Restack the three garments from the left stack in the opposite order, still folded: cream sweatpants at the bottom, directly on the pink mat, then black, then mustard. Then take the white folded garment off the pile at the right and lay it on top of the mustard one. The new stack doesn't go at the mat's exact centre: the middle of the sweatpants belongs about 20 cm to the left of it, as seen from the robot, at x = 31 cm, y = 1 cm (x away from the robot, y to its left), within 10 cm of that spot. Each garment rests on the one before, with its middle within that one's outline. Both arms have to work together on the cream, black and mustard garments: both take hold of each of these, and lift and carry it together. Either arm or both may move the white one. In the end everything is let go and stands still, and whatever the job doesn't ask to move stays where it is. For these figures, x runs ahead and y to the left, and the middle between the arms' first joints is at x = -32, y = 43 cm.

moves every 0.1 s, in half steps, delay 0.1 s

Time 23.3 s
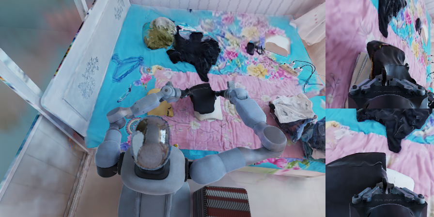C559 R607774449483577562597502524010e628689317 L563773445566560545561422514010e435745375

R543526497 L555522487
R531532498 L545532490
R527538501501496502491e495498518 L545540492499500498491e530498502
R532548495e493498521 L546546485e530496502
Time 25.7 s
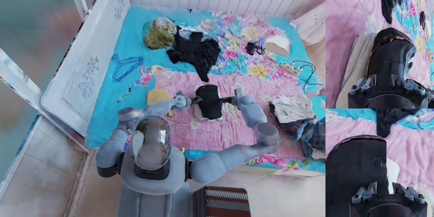C559 R622792448481577561596503526037e626692323 L580791442566559546560421515035e447744375

hold
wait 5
R495478495501502502500 L486492495499500504500
R490456492 L473482491500500506500
R475438492502504499500 L450472493500502508500
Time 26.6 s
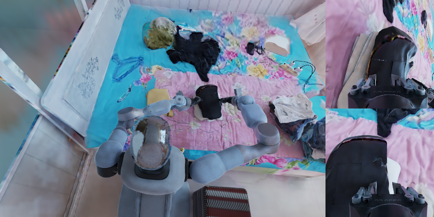C559 R621790447481577560597503526037e627692322 L578790441565561545561423515035e446743376

R463434494 L434472493499502511500
R452436492502502501500 L432470496501502512500
R448452493 L434474495503502510500
R442464493502502501500 L431480496500502508500
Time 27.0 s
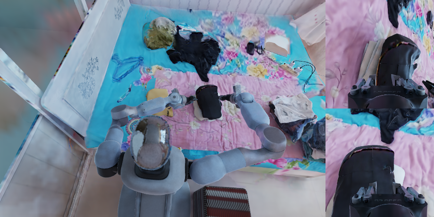C559 R613778445483577561597503523037e629689315 L564785439561566544568428514036e435739378

R438470492 L425486500500502508500
R462478496502502499500 L453486503
R458484499 L452490501502500506500
R449488495 L438494501500502508500
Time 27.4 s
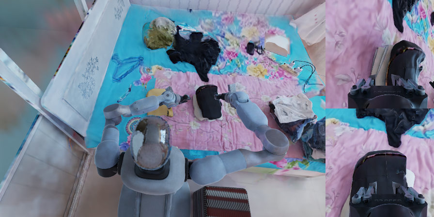C559 R604775444484577562598503521037e629687313 L553784439558569543572432514036e426737377

R432486496502502499500e495482505 L423492507500500508500
R454488498e494478508 L450492506
R453494496500500500505 L452494501501502504505
R449498497500502500505 L438498501500502506505
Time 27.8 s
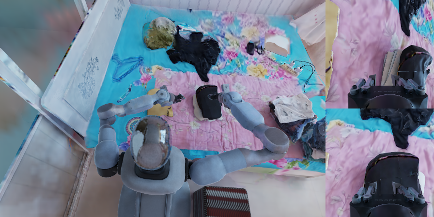C559 R594773443485577562598503520037e628685315 L542783439555572543574435513036e418735376

R431496498 L418498510500500508500
R454496498 L452494505e467504486
R454502498502502499500 L452496505501500504500e469508484
R446506498 L440504500499500504500
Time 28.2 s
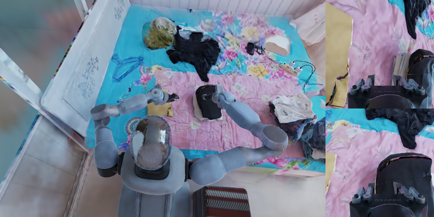C559 R583773442486577563598503518041e627684318 L530783440553574542577438512040e409734374

R424508496 L419508508500500508500
R454506498e488486524 L449504504
R454508498500502500500e487486527 L452502505499500504505
R446510500 L439504504500500506505
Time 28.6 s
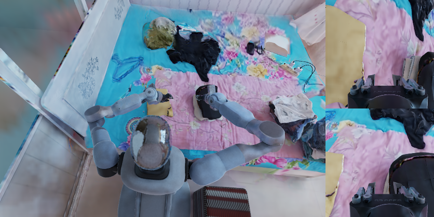C559 R572775442487577563599503517041e625682324 L518784440550576541580441512041e402733370

R425512500 L418504512500498508500e457502472
R454510498 L450500506e474506480
R456512498500502500506 L452506505501500504500
R444516501500504500506 L439512504500502506500
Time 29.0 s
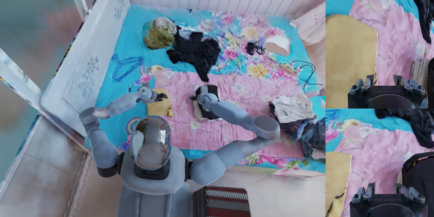C559 R561777442487577563599503517042e622681330 L507785442547578541582444512044e396733367

R425520498 L420514512500500508500
R456512500e487516528 L450508508
R457516502502502499500e487522528 L452508507499500504500
R447524504 L443512505500502506500
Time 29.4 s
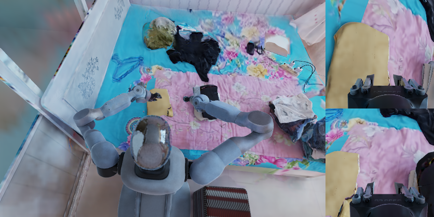C559 R550780442488577563599503516046e617683337 L496787443544580541585448511044e390731363

R427530497500502500500 L425516513500500508500e472502474
R458518499 L451512509500498506500e485506483
R457520502 L455516508500498506505
R452530507500504500500 L446518509500500508505
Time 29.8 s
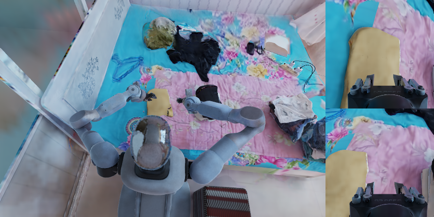C559 R538785442489576564599503514046e611686346 L485789444541582540587452510046e385730360

R435538505e463538547 L430524511499500511500
R462524506e480532526 L455516508500500506500
R471528508501504502500 L463518510500500506500
R472532512502506501500 L465524510500500508500
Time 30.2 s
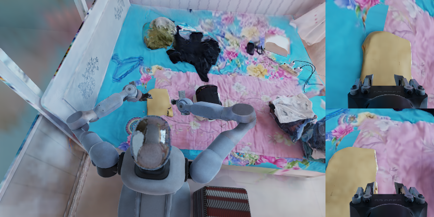C559 R529791443490576564599503512046e605691354 L476793446537584539590457509049e383729358

R466540505 L461526511501500510500
R475532507 L469520507500500508500
R484522509500504500500 L474516505
R490518509 L481514505499500504500
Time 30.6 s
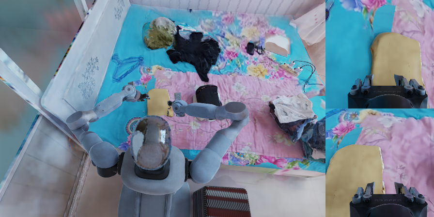C559 R522798443490577563599503511046e600695358 L471796448533586539592461509049e383729358

R494516510 L487516504e500484506
R496516509 L491512505499500504500e501482510
R496512507 L489506507
R497512505502502499500 L489504507501500504500
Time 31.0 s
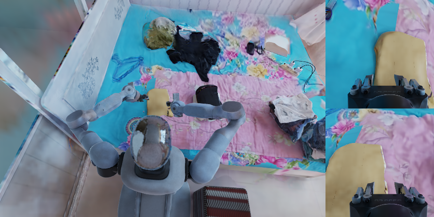C559 R521801444491577563599503511046e598697360 L469799448531587538593463509049e383727359

R497514505e495522504 L495508504
R499516504e495522504 L497506505501500504500
R501508504 L497504503
R502500506 Le500488506
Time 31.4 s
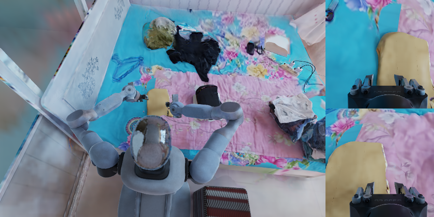C559 R520803445491576564599503510046e597700361 L468801448529588538593465508049e383727359

R501498504 L497498503e499488504
L495496504
L495498504
L494500502
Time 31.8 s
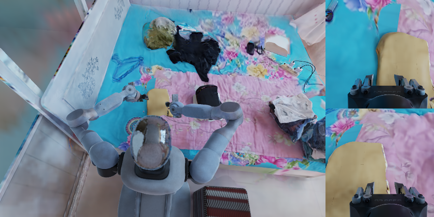C559 R520803445491576564599503510046e597700361 L468800449529587539593465508049e383726360

hold
hold
hold
hold
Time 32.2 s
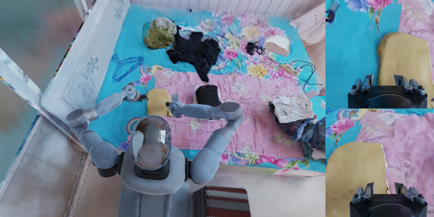C559 R520803445491576564599503510046e597701362 L468801449529588539594466508049e383726360

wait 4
R502518514498504501500 L508520508
R503536526 L517540516
R498540530 L520550513
R499536527 L515548510
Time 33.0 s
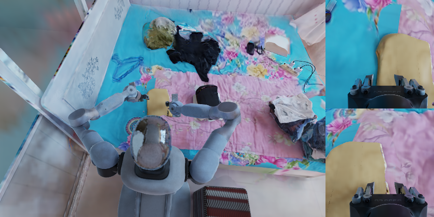C559 R520807448492577564600504508046e595703363 L470804451529587539593465508049e385727361

R497526519 L508534508
R497518513 L507526504
R496508507499498498460 L505516503499502502460e507492509
R497504503499500498460 L504510499498502501460e505486509
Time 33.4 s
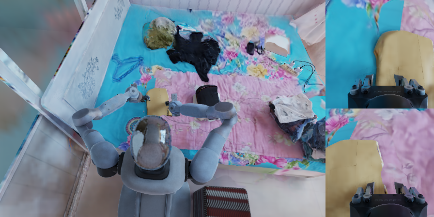C559 R520812452493577564600503508041e592706365 L471810453529588539594466508044e388729363

R496504501500500500465e500510500 L502502501500502500461
R498504501500500500484e503510497 L508500500502502499480
R496502499498498501491 L510498499502502499491
R496500499498498501491 L510498497499502498491
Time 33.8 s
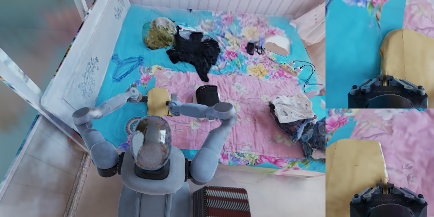C559 R520812453494577564600502507010e592707365 L470811454528588539594466508010e388728364

R495486497501498502491 L510482497499500498491
R495470495 L507466496
R495438497 L508436498
R496414499 L504416499
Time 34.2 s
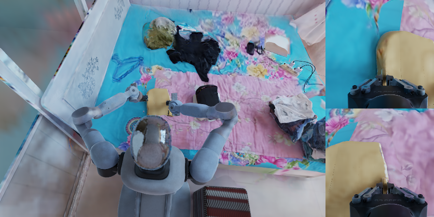C559 R520808452493577563600503508010e593705364 L471806453528588538594466509010e388726364

R494438502 L505440503
R500474506e507500496 L499476504
Re503510497
L498502499
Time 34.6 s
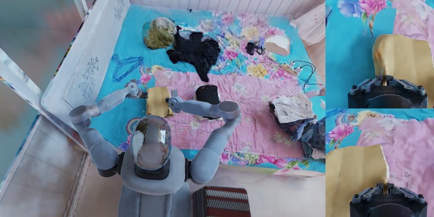C559 R519800452492577564600503509010e595701363 L472798453529587539593465508010e387723364

R505496503 L498502499
R505496503
R505496503
R502496501
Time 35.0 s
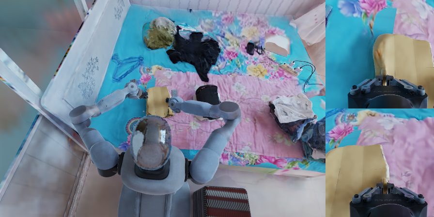C559 R519800452492577563600503509010e595702362 L472798453529587539594465508010e387723364

R501496502
hold
hold
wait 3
R511478501 L510480499
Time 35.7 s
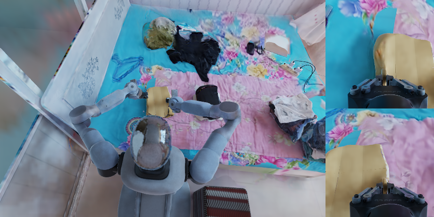C559 R519800452492577563600503508010e597701362 L472798453529588539594466508010e387723364

R521458500 L522460498501500498491
R546430500 L549424499502500491491
R562416498 L567408496501500489491
R577412500 L584404497505500486491
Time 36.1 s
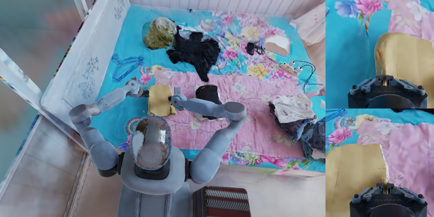C559 R527788451492577563600503509010e603696356 L478787452532587538592462510010e389721366

R582420498500498500491e565482434 L592414495504500484491
R578442497e558496438 L585436493503500487491
R566458498 L576450496503500489491e534518518
R561466496501498502491 L571458493503500489491e535528515
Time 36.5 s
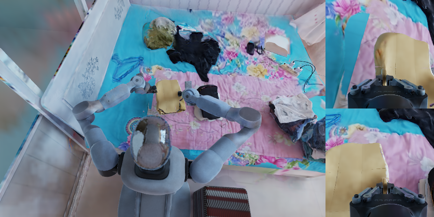C559 R541776451492577563600502510010e613692346 L493775451538583540589455509010e393720370

R539478498 L548476495502500491491
R543484497 L548478495500500492491
R555482495 L562478493499500490491
R574478496500500500491 L576472491503500487491e542528515
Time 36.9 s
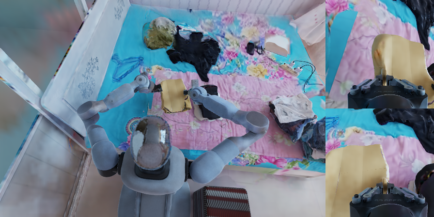C559 R551771450491577563599503511010e618690339 L503770450543580541586449510010e398723372

R545486498 L548480495502500491491e531530506
R547492497 L552486492500498492491
R559490496500498500491 L566484492501498489491
R578488497e519486457 L579480493503500487491
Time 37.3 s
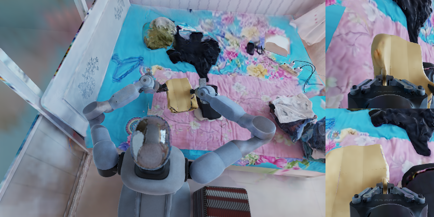C559 R562767450490577563599503512010e622690332 L514766449548577542582444510010e405728374

R549494499e508480477 L550488494502500491491
R549494499500498500491 L550492494502500491491e536528504
R561496496 L566492492501500489491e547534504
R581500494 L582492490500498485491
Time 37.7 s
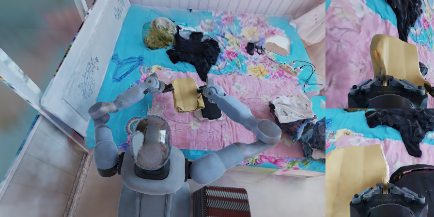C559 R575765449489577563599503513010e625688325 L528764448553573544578438510010e412731376

R549500497 L554492493500498492491
R549502497 L552498494500500492491
R560504498e505488480 L567498494501500489491
R581510494498500501491e506486476 L580502490503500487491
